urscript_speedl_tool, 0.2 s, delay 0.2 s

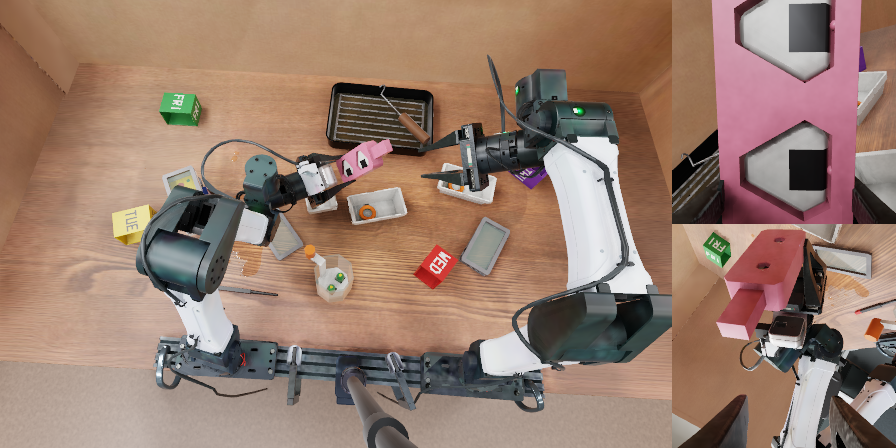R 165 558 331, -82 56 15, 19 49 -85, 39. L 28 706 397, 91 7 41, 36 35 -87, 52. Camera 858, 1 93 37, 100 -1 0

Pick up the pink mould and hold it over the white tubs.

speedl(in_tool([0.000, 0.000, 0.000, 0.00, 0.00, 0.00]), a=5) # right
rq_move(148) # right
speedl(in_tool([0.006, 0.015, 0.026, -0.18, 0.12, 0.16]), a=5) # left
rq_move(224) # left
